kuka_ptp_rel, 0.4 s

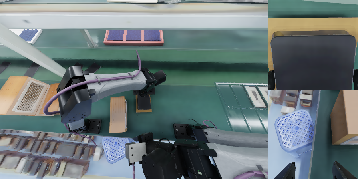R joints 102 73 41 -16 3 3, -62 6 136, -9 65 -75, 99 13 0, 40. L joints -60 126 96 -55 -7 -63, 238 -37 52, 14 -2 -99, 7 -100 3, 84. Camera 57 9 568, 35 4 -94, 5 -100 -2

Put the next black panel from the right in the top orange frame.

R: GRIP(39.6)
L: PTP_REL {A1 0.04, A2 0.00, A3 -0.09, A4 0.05, A5 0.00, A6 0.02}
L: GRIP(43.6)
